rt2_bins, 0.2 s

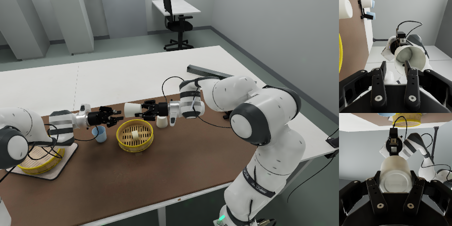R 517 -49 260, 23 97 -3, -97 23 1, 63. L 544 39 224, -22 -97 12, 3 11 99, 39. Camera -213 -11 897, 71 -21 -68, -28 -96 0

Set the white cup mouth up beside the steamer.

0 128 128 129 128 127 128 187 128 128 128 128 128 128 139
